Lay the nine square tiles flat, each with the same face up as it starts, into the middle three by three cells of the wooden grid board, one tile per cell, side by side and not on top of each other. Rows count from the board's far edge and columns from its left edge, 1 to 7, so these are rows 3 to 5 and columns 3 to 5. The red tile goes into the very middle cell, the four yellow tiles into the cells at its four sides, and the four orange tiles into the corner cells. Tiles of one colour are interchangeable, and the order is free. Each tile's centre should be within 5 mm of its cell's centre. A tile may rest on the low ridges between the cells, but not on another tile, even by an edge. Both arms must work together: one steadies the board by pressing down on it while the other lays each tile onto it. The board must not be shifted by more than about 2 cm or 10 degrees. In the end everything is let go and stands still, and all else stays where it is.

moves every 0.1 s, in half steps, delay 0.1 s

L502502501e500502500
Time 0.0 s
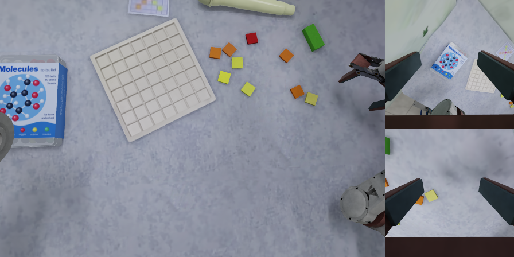C583 R594634286500600502573502432078e585619229 L402572291497598519576490564079e424575261

R503498502 L497508508501496498500e499508497
R503498502 L499516512501492498500e500514493
L503526517503490499500e502522487
L505534521502486497500e502530482
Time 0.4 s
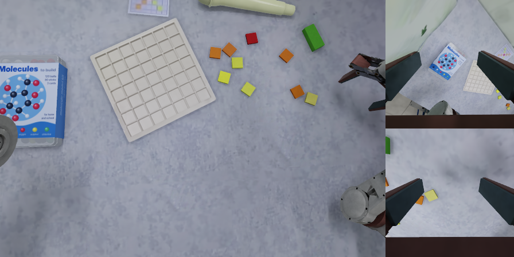C583 R594634286500600502573502432078e585619229 L402575293497598520573489568079e425578260

L509542523501484496500e504534481
L514548526503484495500e505538475
L518554527503480492500e506542470
L524560526501478491500e505544467
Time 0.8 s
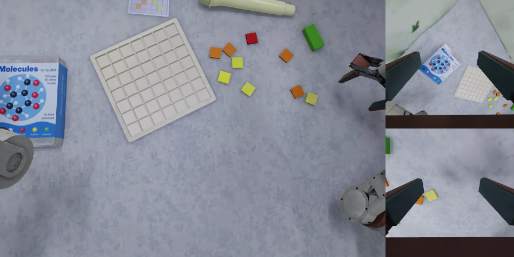C583 R594634286500600502573501432078e585619229 L406583298498598521563485576079e426584256

L531566526502476489500e506548463
L536570522502476487500e508550460
L542574519501474484500e509548455
L549576517500472483500e508548452
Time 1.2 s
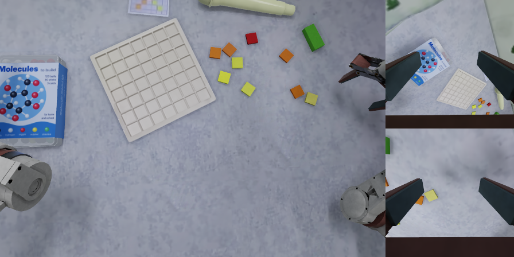C583 R594634286500600502573501432078e585619229 L415599304504597523542477588079e428595246

L554578510498472482500e510546451
L559578506497472479500e509546448
L562578501494472477500e509542448
L564574498494470477500e510540446
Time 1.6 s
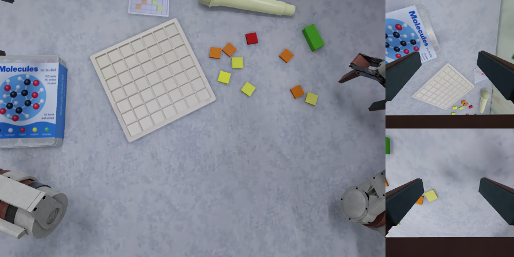C583 R594634286500600502573501432078e585619229 L429615306515596523517475595079e431605235

L566570492493470475500e510538446
L568566486490472476500e509534448
L566562485490472476500e508530450
L563556482489472478500e508528450
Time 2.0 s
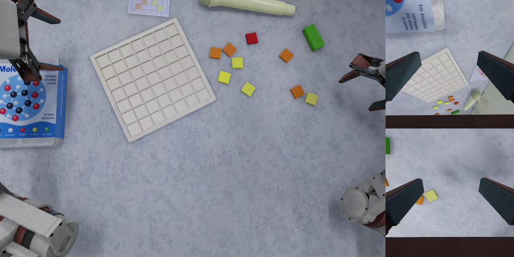C583 R594634286500600502573501432078e585619229 L445629304528594521490481598079e433612224

L558550479488474479500e507524454
L552542480489478480500e505520457
L547536481489480480500e504516462
L538530483490482483500e505514467
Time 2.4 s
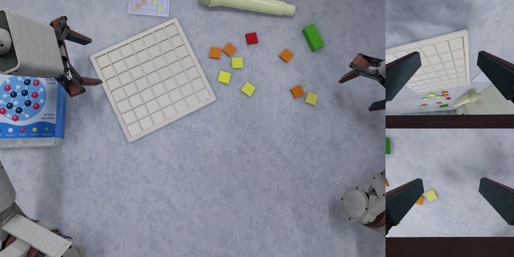C583 R594634286500600502573501432078e585619229 L456637300537591519472491596079e435616216

L529522486492486490500e503510475
L520516492496490492500e501508481
L509510497496494495500e500504490
L500504500e499502497
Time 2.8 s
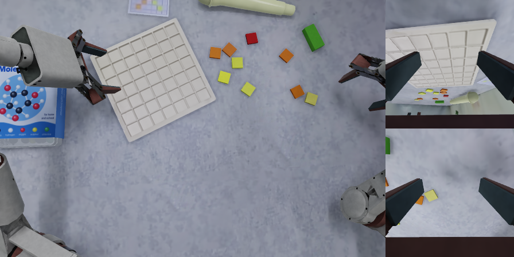C583 R594634286500600502573501432078e585619229 L463642297543589517462500593079e436618211

L496500502
L496500502
L495500504
L495502504
L495500504
hold
L497516501e500504490
L494546501e500510476
L492550497e501510474
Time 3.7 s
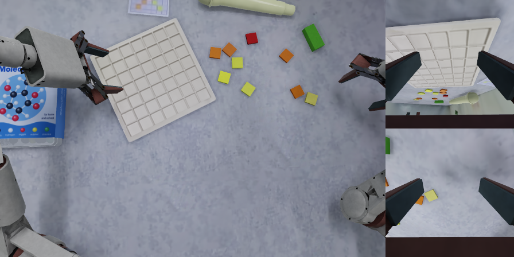C583 R594634286500600502573501432078e585619229 L463644298544588518463500593079e436618210

L495524497e500504486
L498506499
hold
hold
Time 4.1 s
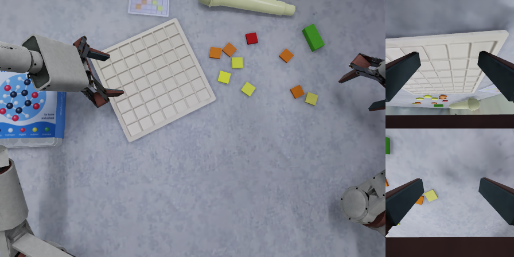C583 R594634286500600502573501432078e585619229 L463648298544588518462500593080e436619208

hold
R498500503500496500500e499500502
R490502510500488500500e497498505
R483502518500476500500e496496509
R477502526500464500500e494494513
R471504531500454500500e491490516
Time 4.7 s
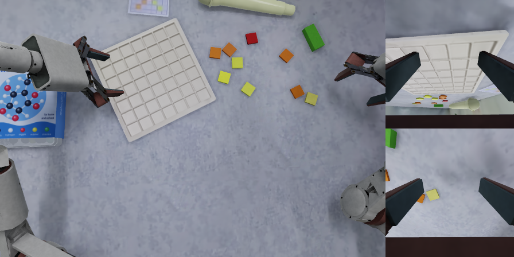C583 R591634290500600502584501446078e585618231 L463648298544588518462500593080e436619208

R463504536500446500500e490490518
R457504538500442500500e490488522
R456504540500438500500e489486524
R453504540498434499500e487484525
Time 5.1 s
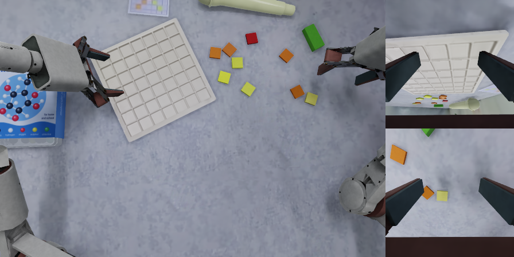C583 R583635297499600502599501483078e583616235 L463648298544588518462500593080e436619208

R451506539498434499500e487484525
R452504538500436500500e487484523
R453504533500438500500e488486521
R455504530498442499500e489486519
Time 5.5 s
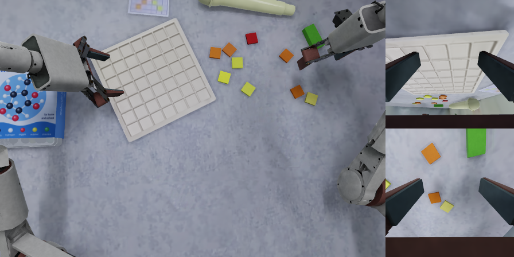C583 R573636305499600501594501534078e580612240 L463648298544588518462500593080e436619208

R462504527499448497500e490486518
R467504523501456498500e493488514
R473504515500464500500e495490511
R480502511500474500500e494492508
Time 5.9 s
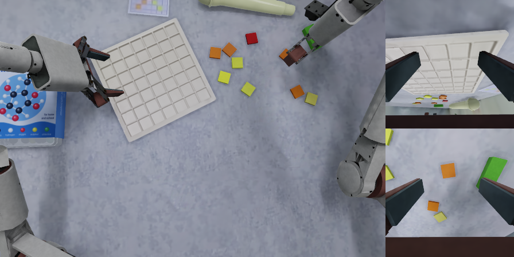C583 R564638311499600500572500569078e578609243 L463648298544588518462500593080e436619208

R490502508500486500500e495494507
R496500502e499496504
hold
hold
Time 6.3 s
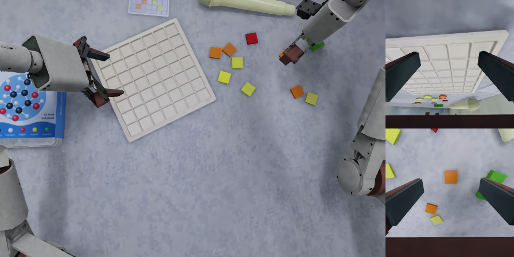C583 R563638312499600500567500574078e578609244 L463648298544588518462500593080e436619208

hold
hold
R499502502500500500462
R499504502500498500462
R500512500498498499473
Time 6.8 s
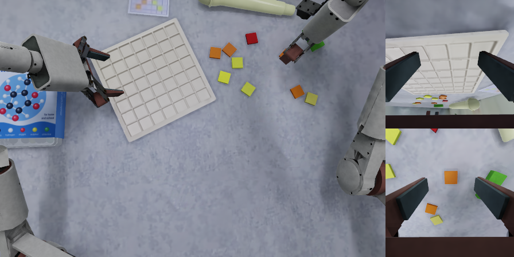C583 R562638312499600500567501574049e578609244 L463648298544588518462500593080e436619208

R501520498500500500492
R501524498
R500524500
R500514500
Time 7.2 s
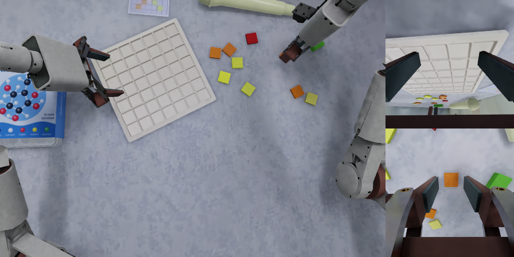C583 R562642313499600500567500574039e578610242 L463648298544588518462500593080e436619208

R501512498
R500514500
R498514499
R498512499
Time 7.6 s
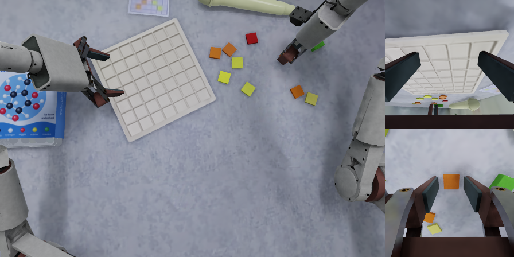C583 R562645312499600500567500575039e578611241 L463648298544588518462500593080e436619208

R500508500
R500506500
R500504500498500499479
R500502500500500500479
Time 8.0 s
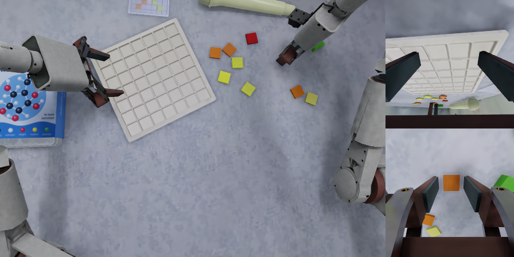C583 R562646312499600500567501575031e578611241 L463648298544588518462500593080e436619208

R500500500500500500487
hold
R500500500500500500495
R500500500500500500495
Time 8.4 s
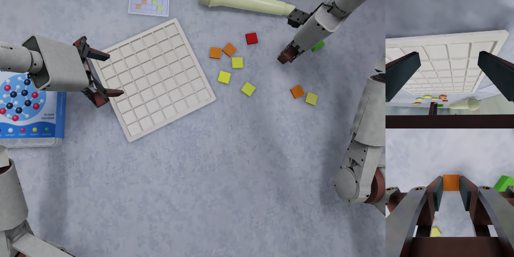C583 R562646312499600500567501575024e578611241 L463648298544588518462500593080e436619208

R500500500500500500495
R500490500500500500505
R500480500
R497476501500484500500
R494474501500468500500
R492476502500466500500
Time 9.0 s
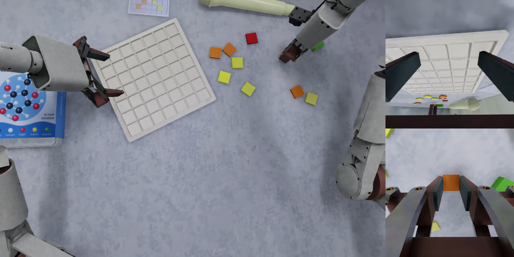C583 R562643312499600499560501580024e579610242 L463648298544588518462500593080e436619208

R490480500500464500500
R496490499503480499500
hold
hold
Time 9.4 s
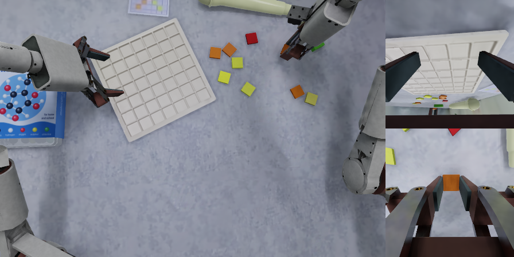C583 R560639312499600500543500590024e580609245 L463648298544588518462500593080e436619208

hold
R473500504499494502500e490494508
R403498514499474504500e465480520
R320494515500450507500e434464530
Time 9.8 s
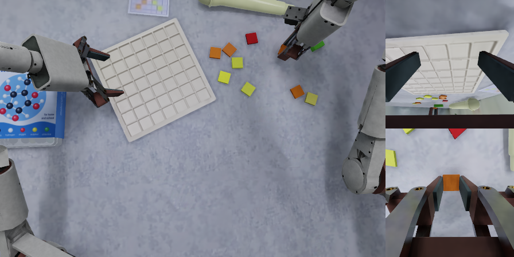C583 R551639313498600500535501594022e576606247 L463648298544588518462500593080e436619208

R261490499501432506500e409448534
R239490474502426504500e397436534
R249494452502428501500e394428527
R284498440503436495500e397424519
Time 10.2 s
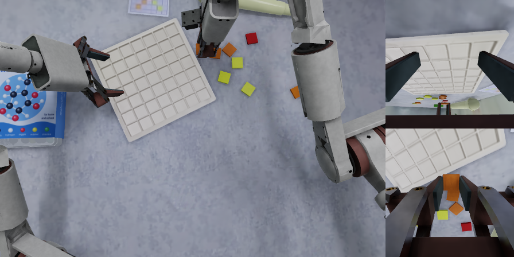C583 R498638309494600498483501598024e558595252 L463648298544588518462500593080e436619208

R335504440503448492500e413430511
R386506454503462492500e433444502
R438504474503480495500e460466499
R480500491502494497500e486488500
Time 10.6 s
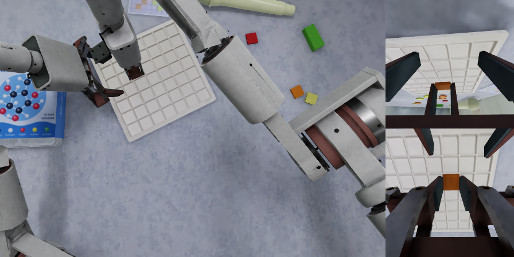C583 R471639298499600499455500589024e543584254 L463648298544588518462500593080e436619208

hold
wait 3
R503502502
R509506504
R509506504
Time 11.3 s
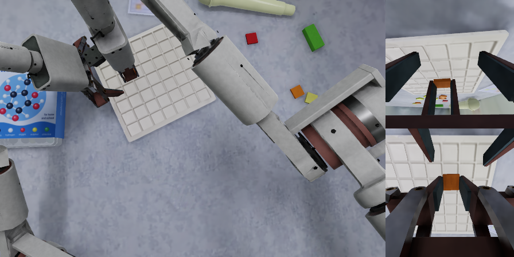C583 R471640299500600500455500589024e542583254 L463648298544588518462500593080e436619208

R509504504
R508504503
R508504503
R506502502
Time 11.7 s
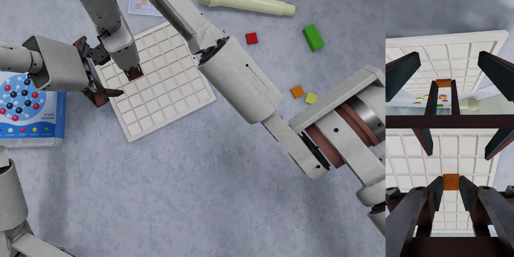C583 R473641300500600500455500589024e544584255 L463648298544588518462500593080e436619208

R505502503500502500500
R505502503
R502504501
R500506500
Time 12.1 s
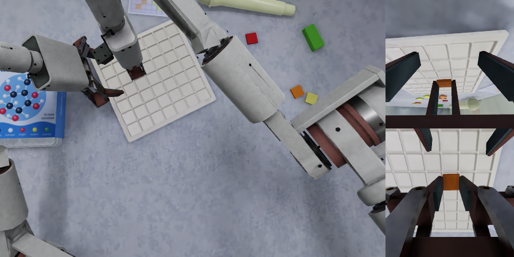C583 R474641300500600500455500589024e544584255 L463648298544588518462500593080e436619208

R501506498
R501504498
R500504500
R500506500
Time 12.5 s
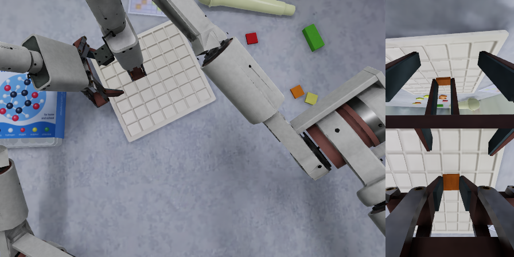C583 R474642300500600500455500589024e544585255 L463648298544588518462500593080e436619208

hold
R500504500
R500504500
R498504499
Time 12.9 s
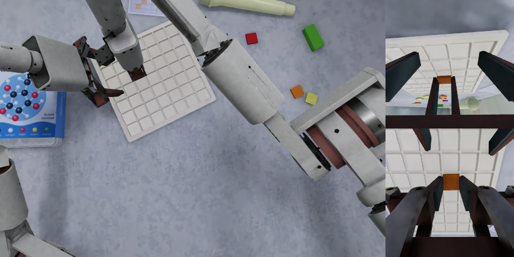C583 R474643300500600499455500590024e544585254 L463648298544588518462500593080e436619208

R500504500
R500506500
hold
hold
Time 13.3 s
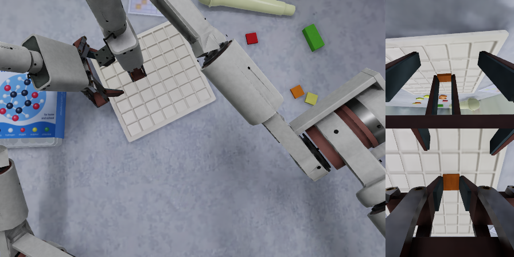C583 R474644300500600500456500590024e544585254 L463648298544588518462500593080e436619208

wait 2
R497502498
R495504494
R496502495500500500514
R498502499500500500511
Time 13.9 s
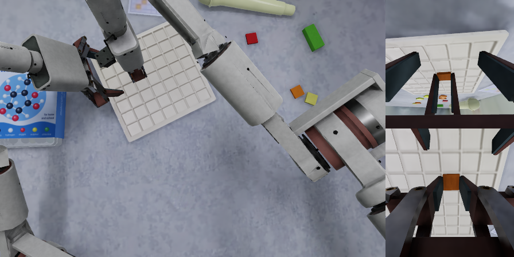C583 R474644300500600499456500590026e544585254 L463648298544588518462500593080e436619208

R500500500500500500507
hold
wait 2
R500490500
R500480500
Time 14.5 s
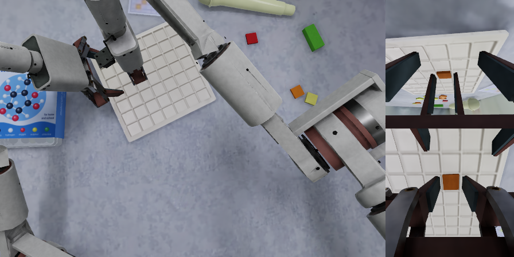C583 R474644300500600499455500590034e544585254 L463648298544588518462500593080e436619208

R503480502500516500506
R503482502500532500506
R508484503500534500500
R509486504502534501500
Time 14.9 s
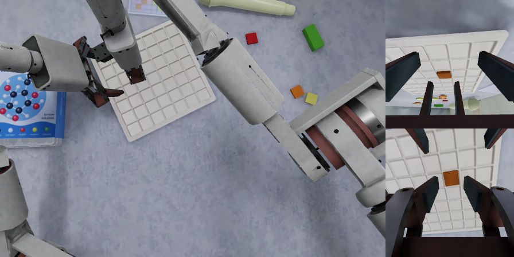C583 R475641300500600499470501596039e544585254 L463648298544588518462500593080e436619208

R505494503502518501500
R501500498
hold
hold
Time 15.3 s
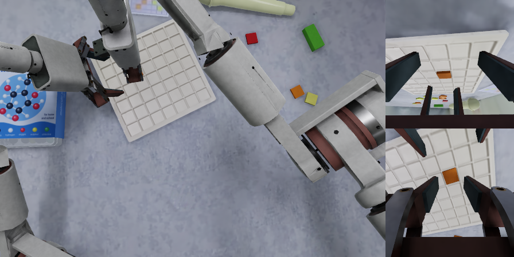C583 R475639300499600500481500598039e545586254 L463648298544588518462500593080e436619208

hold
R522500510499506502500e514506505
R581500534498518503500e550528508
R649502556499530502500e589550508
R689506557498538499500e610558503
